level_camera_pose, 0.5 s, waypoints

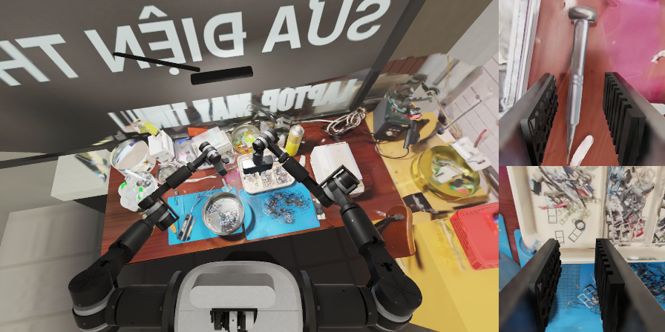R 20 1105 485, -1 100 1, 98 1 21, 21. L -171 1198 560, 18 98 7, 43 -1 -90, 29. Camera 1249, -2 90 43, 100 2 0
R505776371499600501598501521021 L457799390518598507543499410029

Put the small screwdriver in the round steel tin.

R505776371501600500598499521021 L456802391517598506538500407028
